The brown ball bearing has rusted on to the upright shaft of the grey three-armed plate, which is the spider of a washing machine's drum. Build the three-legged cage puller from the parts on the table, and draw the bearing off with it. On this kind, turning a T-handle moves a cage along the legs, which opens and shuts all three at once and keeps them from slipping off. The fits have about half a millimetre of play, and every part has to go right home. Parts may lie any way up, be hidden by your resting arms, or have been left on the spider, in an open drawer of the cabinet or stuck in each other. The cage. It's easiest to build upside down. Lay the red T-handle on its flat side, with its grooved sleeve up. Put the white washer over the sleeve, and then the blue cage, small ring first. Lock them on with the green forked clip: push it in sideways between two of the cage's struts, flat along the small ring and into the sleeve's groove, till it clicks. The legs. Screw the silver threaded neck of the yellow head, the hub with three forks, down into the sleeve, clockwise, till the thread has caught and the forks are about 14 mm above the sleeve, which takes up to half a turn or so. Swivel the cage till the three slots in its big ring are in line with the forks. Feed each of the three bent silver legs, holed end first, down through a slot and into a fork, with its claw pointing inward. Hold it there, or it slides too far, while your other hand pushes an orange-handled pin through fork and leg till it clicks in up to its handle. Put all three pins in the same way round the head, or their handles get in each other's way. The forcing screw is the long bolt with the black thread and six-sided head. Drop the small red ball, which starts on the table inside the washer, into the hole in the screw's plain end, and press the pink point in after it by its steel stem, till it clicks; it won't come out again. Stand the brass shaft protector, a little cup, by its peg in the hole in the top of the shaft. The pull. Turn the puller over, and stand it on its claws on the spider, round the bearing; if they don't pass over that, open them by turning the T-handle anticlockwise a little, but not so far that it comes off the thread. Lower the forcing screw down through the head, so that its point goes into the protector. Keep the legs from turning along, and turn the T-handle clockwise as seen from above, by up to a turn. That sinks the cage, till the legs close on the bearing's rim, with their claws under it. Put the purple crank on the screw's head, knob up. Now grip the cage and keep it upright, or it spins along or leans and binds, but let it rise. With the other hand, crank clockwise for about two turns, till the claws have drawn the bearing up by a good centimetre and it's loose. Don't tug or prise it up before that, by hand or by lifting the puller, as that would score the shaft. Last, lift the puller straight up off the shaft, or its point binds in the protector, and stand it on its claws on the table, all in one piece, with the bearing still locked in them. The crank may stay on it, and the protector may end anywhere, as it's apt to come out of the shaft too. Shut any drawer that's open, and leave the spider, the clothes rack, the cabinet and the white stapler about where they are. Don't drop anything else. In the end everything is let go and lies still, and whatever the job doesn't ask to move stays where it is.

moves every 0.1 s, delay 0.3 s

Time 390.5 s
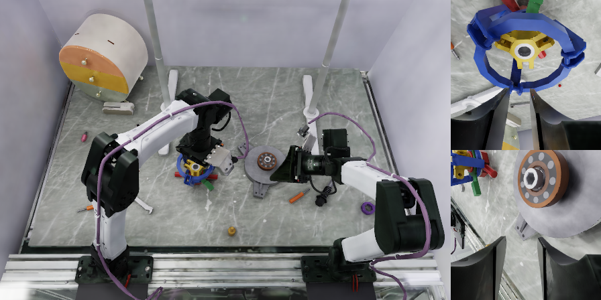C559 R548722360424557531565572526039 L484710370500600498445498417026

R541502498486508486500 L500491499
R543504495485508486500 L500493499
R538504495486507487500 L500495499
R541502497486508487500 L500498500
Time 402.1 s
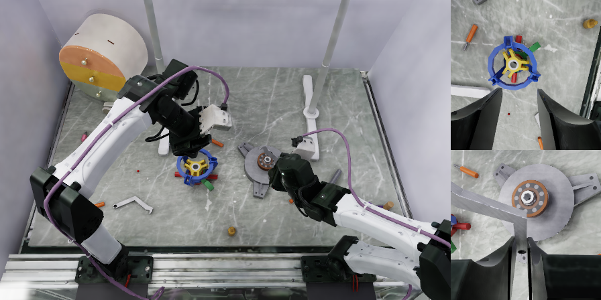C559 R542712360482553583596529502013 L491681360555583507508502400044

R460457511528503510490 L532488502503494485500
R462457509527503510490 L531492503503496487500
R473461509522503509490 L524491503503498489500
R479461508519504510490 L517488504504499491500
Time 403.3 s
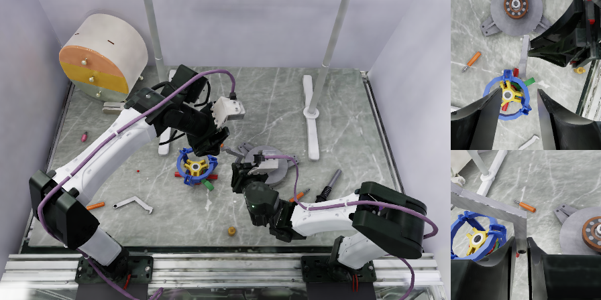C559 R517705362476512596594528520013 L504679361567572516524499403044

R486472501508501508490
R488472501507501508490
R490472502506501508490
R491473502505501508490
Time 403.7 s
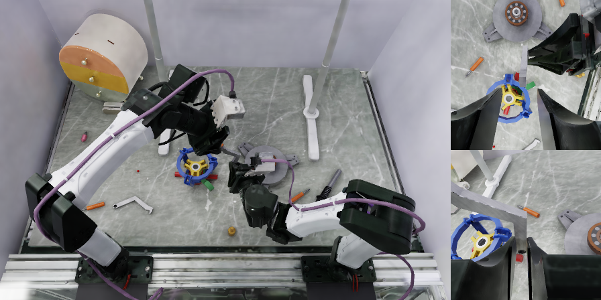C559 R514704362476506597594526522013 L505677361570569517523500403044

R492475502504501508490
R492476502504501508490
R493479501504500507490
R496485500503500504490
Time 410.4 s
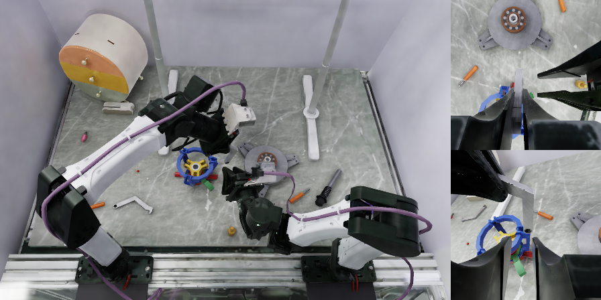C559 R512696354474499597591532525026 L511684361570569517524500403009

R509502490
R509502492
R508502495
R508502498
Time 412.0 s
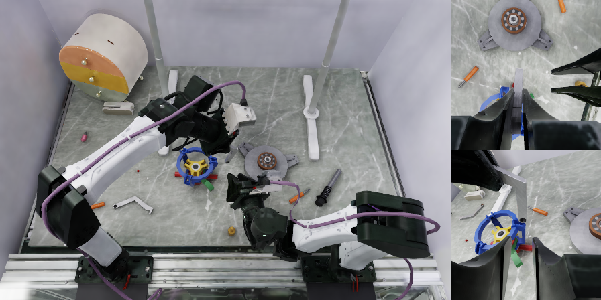C559 R515696349477499597592532523026 L512684361570569517524500403009

R505504505499493496500
R510506511499486493500
R512509516499479489500
R510511520500476488500
R501517519499472485500
R494523518499469484500
R488526521498467484500
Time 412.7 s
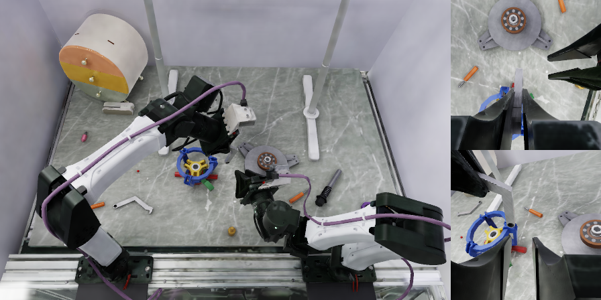C559 R521696353469499595591529530026 L511684361570569517524500403009

R484526523498466485500
R479528524498466486500
R473523527499466488500
R472508521501471494500
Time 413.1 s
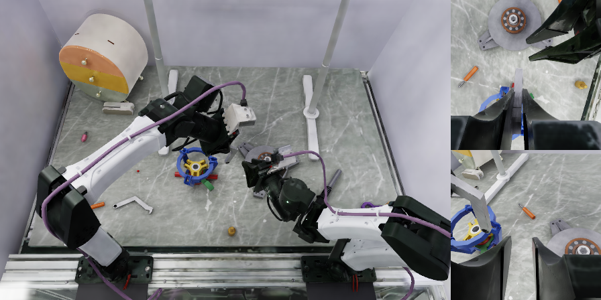C559 R525702363452506587587517547026 L511684361570569517524500403009

R472504523503474496500
R474504525504475497500
R476507530503478496500
R478510535503479496500
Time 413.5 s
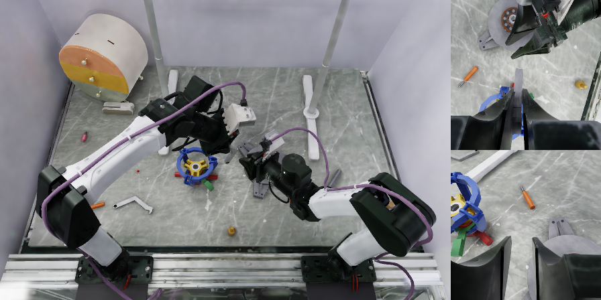C559 R522713372434519573575509565026 L511684361570569517524500403009

R479509532503480496500
R481510529502481496500
R485511524501484496500
R488510517501487497500
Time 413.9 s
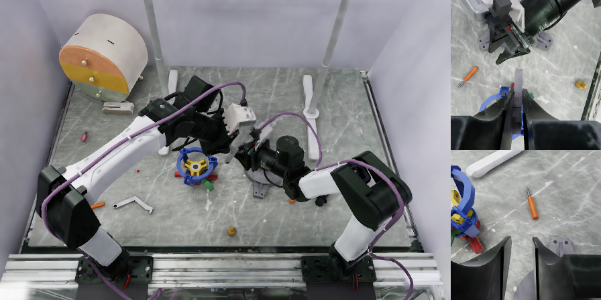C559 R517717381424523560563505578026 L511684361570569517524500403009

R489509512501491498500
R491509510500493499500
R492507510500495500500
R492504511501496501500
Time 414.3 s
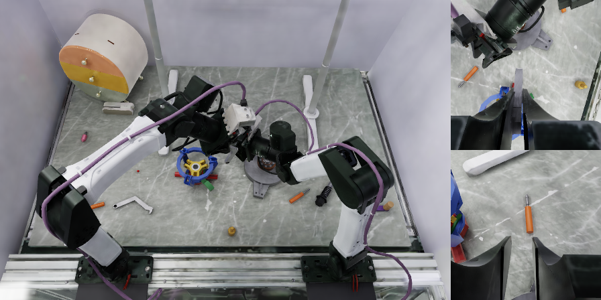C559 R512722389418526550552501585026 L511684361570569517524500403009

R493503511501496501500
R493502510501496501500
R493501511501496502500
R494500509501497502500
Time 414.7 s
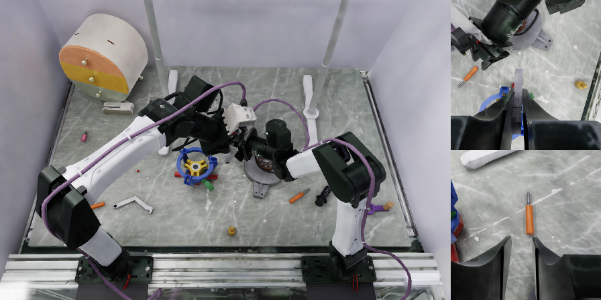C559 R511725390417528547549501587026 L511684361570569517524500403009

R495499508501497502500
R497497507501498502500
R497495507502498502500
R497494507502498502500
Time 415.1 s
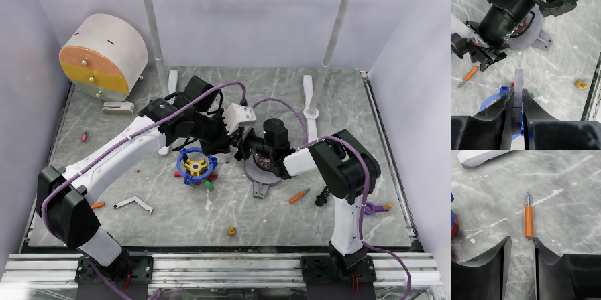C559 R509727391416529546548501588026 L511684361570569517524500403009

R497494507502498502500
R498495506
R500497504
R501499502
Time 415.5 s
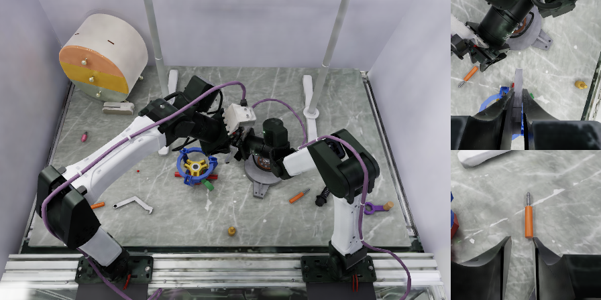C559 R509727392415528545547500588026 L511684361570569517524500403009

R501499502
R500498501
R499498501
R500498501
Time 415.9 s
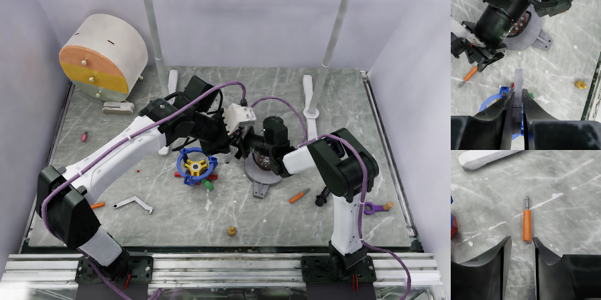C559 R509727392415528544546501589026 L511684361570569517524500403009

hold
hold
hold
hold
hold
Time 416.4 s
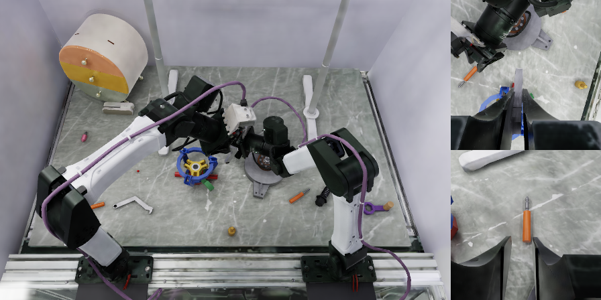C559 R509726393415527544546500589026 L511684361570569517524500403009

hold
R498508504
R496514506
R495517507
R495517505
R494511505
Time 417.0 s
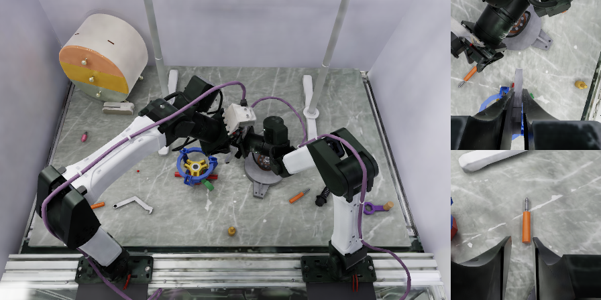C559 R508727393414527544546500589026 L511684361570569517524500403009

R493506505
R493505505
R493505502
R493507502
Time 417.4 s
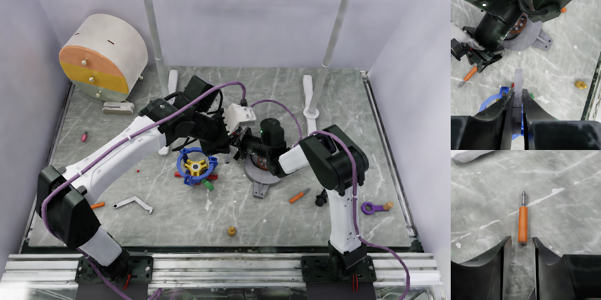C559 R507732395415528544546501589026 L511684361570569517524500403009

R492507501
R494507502
R495505500
R495505498
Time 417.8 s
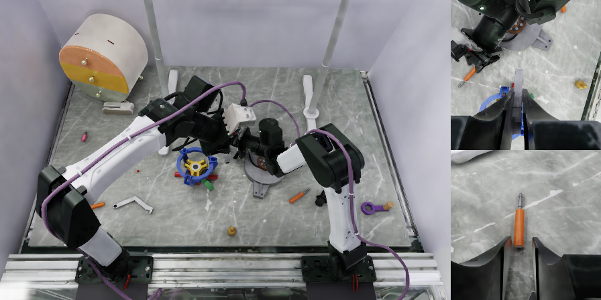C559 R506734397414527544546500589026 L511684361570569517524500403009

R496505497498501499496
R496505497
R496505496
R496505496
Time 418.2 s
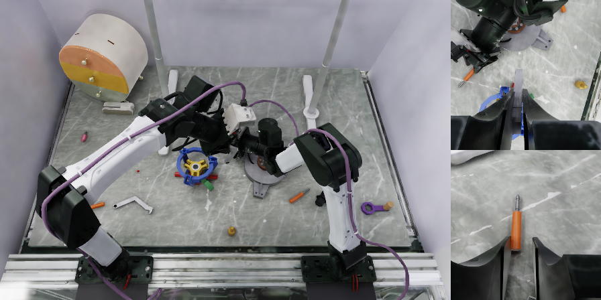C559 R506734398414526545546499589026 L511684361570569517524500403009

R496505496
R498504497
R500504498
R501504499
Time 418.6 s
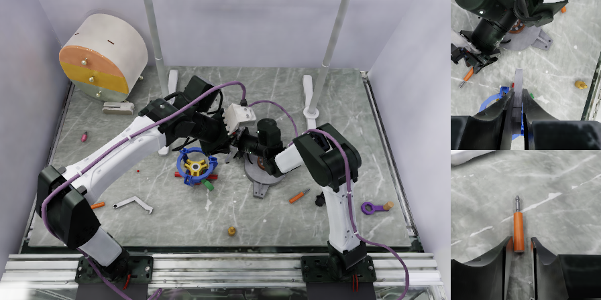C559 R505734397415526545547499588023 L511684361570569517524500403009

R501504499498501500477
R501503499498500500477
R501504498498500500487
R501504498499500500489
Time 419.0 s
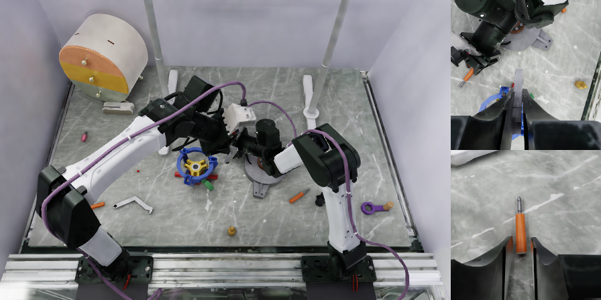C559 R505734397415526546547499588018 L511684361570569517524500403009

R501503498499500500489
R501503498499500499489
R502503498
R501503498
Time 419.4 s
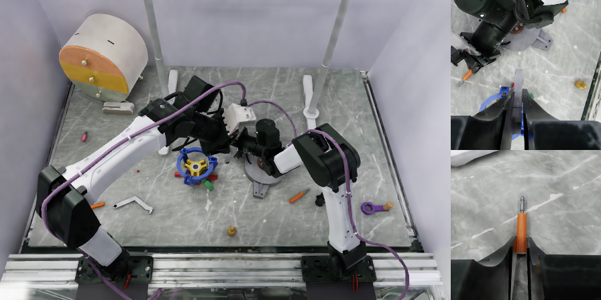C559 R505734397415526546547499588011 L511684361570569517524500403009

R501503498
R501503498
R501503498
R501503498
R501503498
R501503498
R501503498
R501503498
R502503498
R501503498
R501503498
R501503498
R501503498
R501503498
R501503498
R501497499
R500491499
R500477499
R500462500500500500490
R499462501
R508457497505500503490
R518454493508500505490
R526452490509500505490
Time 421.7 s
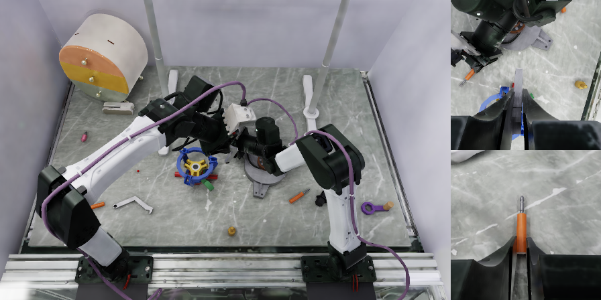C559 R506734395416532544547503588011 L511684361570569517524500403009

R528444492511499507490
R530440496513499508490
R529443494513498508490
R529447491512497507490
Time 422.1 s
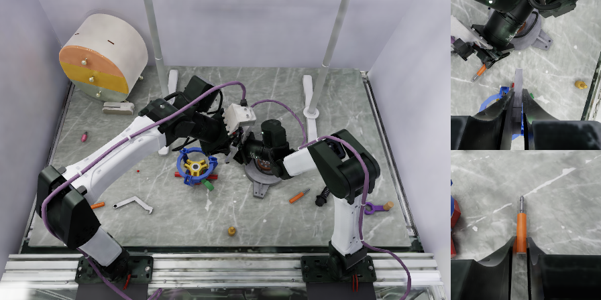C559 R512731388418537543548507587011 L511684361570569517524500403009

R528449489512497506490
R529451488512497506490
R529451487511496505490
R530453486511496505490
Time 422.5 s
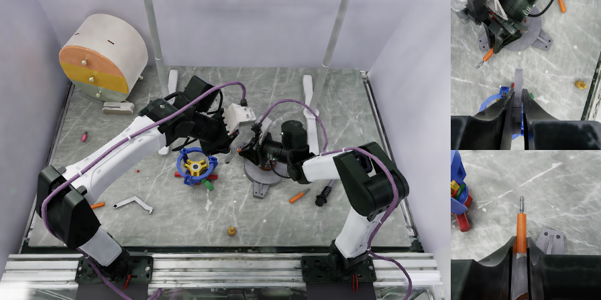C559 R523723382418535545550506587011 L511684361570569517524500403009

R529456486510496504490
R530459483509496504490 L503503505499501506491
R530461481509495504490 L505507510497501511491
R531463481508495503490 L507509516496501516491
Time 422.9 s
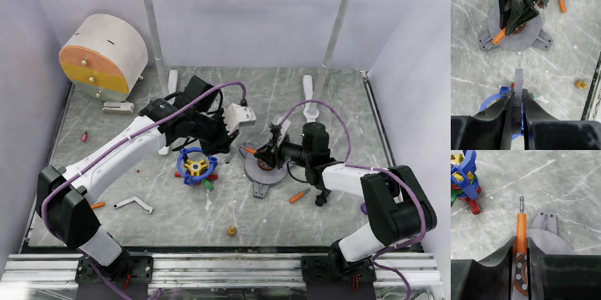C559 R534714376418533546550505586011 L511684361570569517524500403009

R508472478512499499490 L508516518494502521491
R484480476515503495490 L505521516493502525491
R474487479515504494490 L500520510493502523491
R472488487517510492490 L496521508493502524491
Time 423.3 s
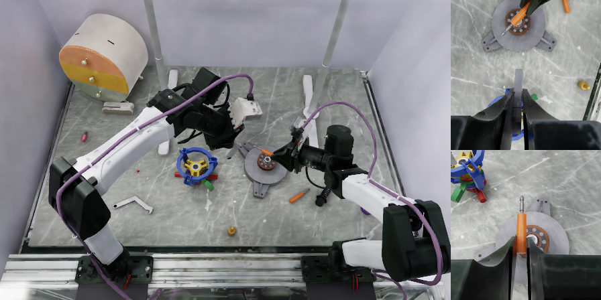C559 R545707371418531548552504585011 L514683365566573516523500403009

R477486497519518492490 L493521507492502525491
R481485502519519494490 L494518507493502523491
R479483503520520495490 L487523500494502518491
R480481508522524497490 L476527489494502515491
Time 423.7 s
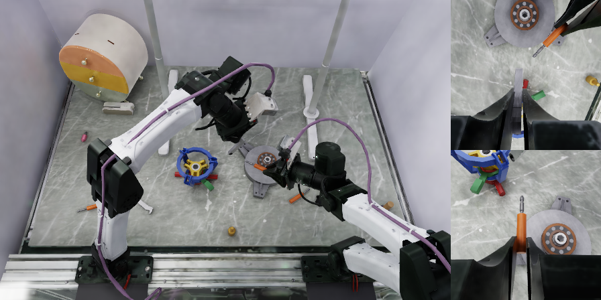C559 R536709358420535548549492587011 L518687372553584511522499402009

R480478510522523500490 L474522487496502511491
R476479506523522502490 L481510492499501507491
R476478509523524504490 L489494499503501502491
R475477508522523506490 L495487502505500499491
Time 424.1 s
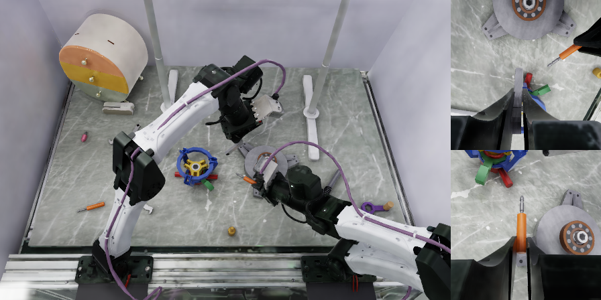C559 R528715349430543558552474582011 L517694373540592504521496402009

R470476503522522508490 L495488502504500500491
R466473504522523511490 L495491502503500500491
R462470504521522514490 L495493501
R460470503519520516490 L495493501
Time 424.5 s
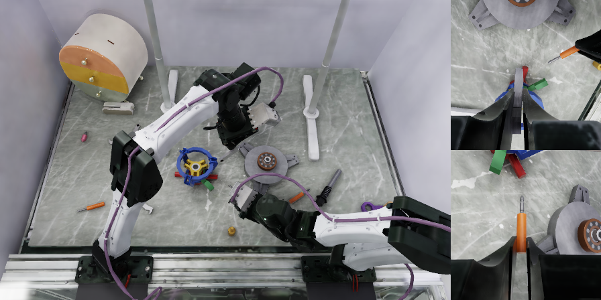C559 R522724344444545569551453572011 L515697371537593502520495402009

R466470505516519518490 L496494500
R469473505513517518490 L497496500
R475473505510513518490 L498499500
R477473510507510518490 L498501499
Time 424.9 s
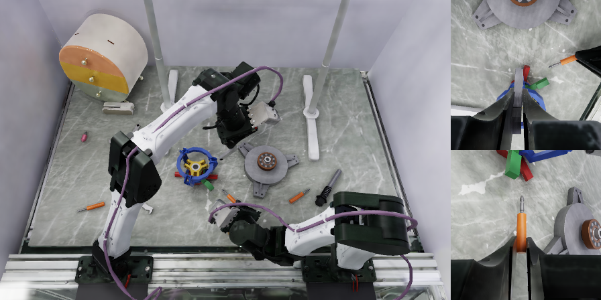C559 R515728341456537582553437557011 L515695371537593504519496402009

R479472513505508518490 L498502499
R478473515504506518490 L499502499
R477474515503505517490 L499502499
R479475517503505516490
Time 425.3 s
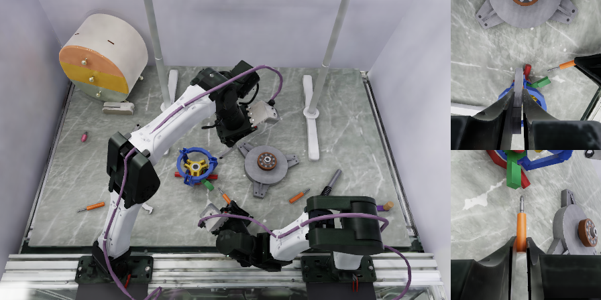C559 R512728341462530588557433547011 L514694372538593505519498402009

R479475518503504515490
R478476517503503515490
R479477514502502515490
R479477511502502515490
